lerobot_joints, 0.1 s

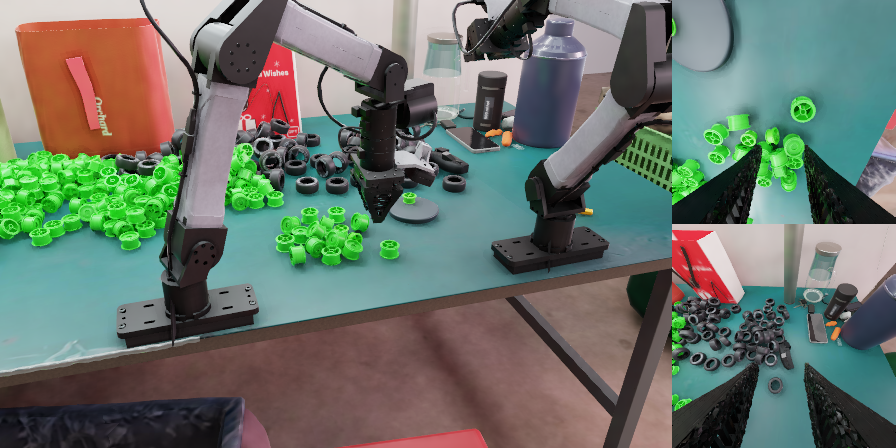R joints 0 55 60 -41 0 0, 306 -307 287, 81 0 -58, 0 -100 -1, 49. L joints -73 107 80 -61 -3 20, 114 -23 82, 6 -1 -100, -100 5 -6, 46. Camera -727 307 547, 84 -26 -48, -30 -96 0
{"right_j1.pos": 0.5, "right_j2.pos": 55.0, "right_j3.pos": 60.2, "right_j4.pos": -40.7, "right_j5.pos": 0.0, "right_j6.pos": 0.4, "right_grip.pos": 52, "left_j1.pos": -73.1, "left_j2.pos": 107.2, "left_j3.pos": 80.2, "left_j4.pos": -61.0, "left_j5.pos": -3.4, "left_j6.pos": 19.8, "left_grip.pos": 49}

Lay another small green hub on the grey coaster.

{"right_j1.pos": 0.5, "right_j2.pos": 55.0, "right_j3.pos": 60.2, "right_j4.pos": -40.7, "right_j5.pos": 0.0, "right_j6.pos": 0.4, "right_grip.pos": 53, "left_j1.pos": -70.5, "left_j2.pos": 109.5, "left_j3.pos": 83.9, "left_j4.pos": -66.9, "left_j5.pos": -1.9, "left_j6.pos": 58.8, "left_grip.pos": 42}
